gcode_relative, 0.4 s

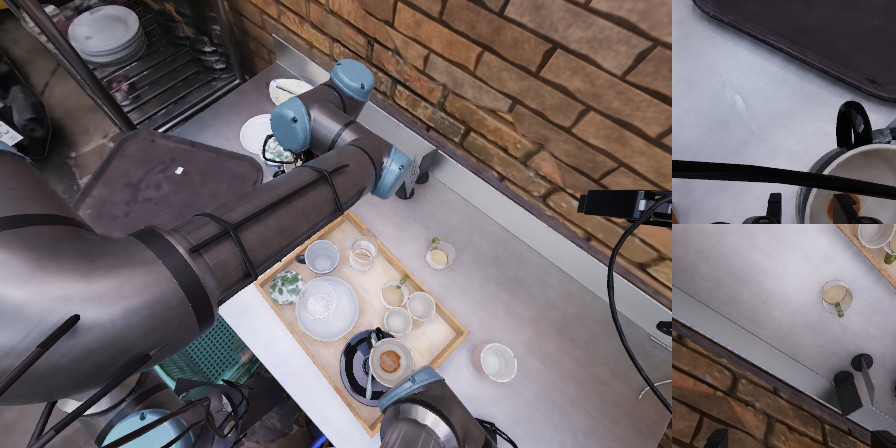R 379 -323 423, 49 -1 -87, 0 100 -1, 87. L 554 130 95, -13 33 -93, 94 35 -1, 36. Camera 165 3 766, 39 5 -92, 13 -99 0

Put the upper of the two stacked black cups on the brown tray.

T2 G91 G1 X-0.3 Y-0.3 Z3.4 A0.0 B0.0 C0.0 S0.0
